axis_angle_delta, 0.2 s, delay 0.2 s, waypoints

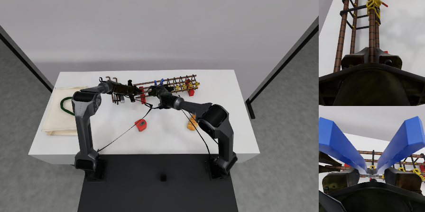R 431 -6 210, 78 17 -60, 24 -97 5, 43. L 467 116 110, 32 -66 -68, -95 -19 -26, 12. Camera -161 3 1003, 51 -1 -86, -1 -100 1

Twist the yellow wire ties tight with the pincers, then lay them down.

right position: 0.1 -1.2 -0.2; rotation: 0.70 0.16 -0.70 21.4; gripper: 0.0
left position: 0.0 0.0 0.0; rotation: 0.19 0.54 0.82 1.0; gripper: 0.0
